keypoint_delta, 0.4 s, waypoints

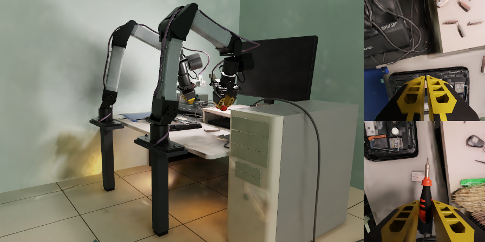R 162 165 1190, -12 95 29, 92 0 38, 22. L 40 178 1425, 28 95 12, 38 1 -92, 3. Camera 278, 0 19 98, 100 0 0

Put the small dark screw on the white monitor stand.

R535503589510502500482501496 L500500500498500504502500496
